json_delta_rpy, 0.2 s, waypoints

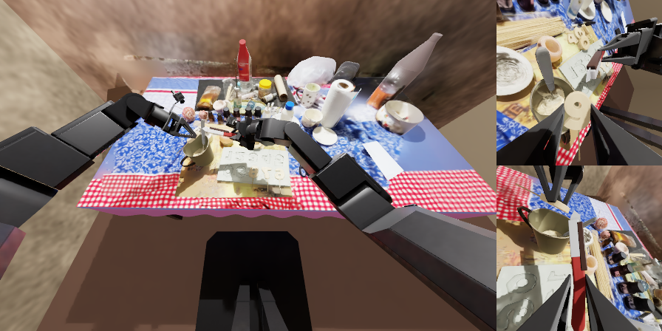R 586 85 138, 40 74 -54, 90 -21 38, 21. L 570 234 160, -1 -69 -72, -60 -57 56, 37. Base. Camera 217 28 546, 50 0 -87, 0 -100 0

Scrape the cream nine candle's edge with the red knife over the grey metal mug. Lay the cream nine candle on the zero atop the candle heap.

{"right": {"position": {"x": -0.1, "y": 5.6, "z": -1.2}, "rotation": {"roll": 0.3, "pitch": -0.2, "yaw": 0.4}, "grip": 0.00}, "left": {"position": {"x": -1.6, "y": -0.3, "z": -4.2}, "rotation": {"roll": -1.0, "pitch": 0.6, "yaw": -0.4}, "grip": 0.00}}
